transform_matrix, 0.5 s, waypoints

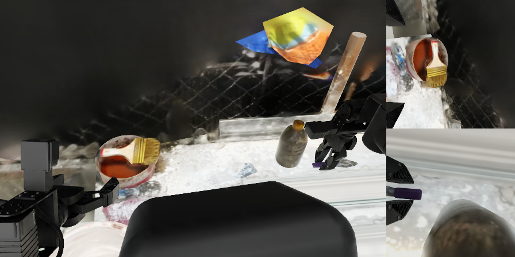R 538 -423 16, 3 11 -99, 100 9 4, 28. L 373 226 269, 81 -12 -58, -16 -99 -2, 108. Camera 6 19 771, 70 -3 -71, -8 -100 -4
right matrix: -0.093 0.995 0.028 0.538 0.990 0.090 0.106 -0.423 0.103 0.038 -0.994 0.016; gripper: 0.028
left matrix: 0.568 -0.160 0.807 0.373 -0.108 -0.987 -0.120 0.226 0.816 -0.019 -0.578 0.269; gripper: 0.108

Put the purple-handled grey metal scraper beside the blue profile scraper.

right matrix: -0.092 0.995 0.023 0.539 0.990 0.089 0.106 -0.423 0.104 0.033 -0.994 0.015; gripper: 0.027
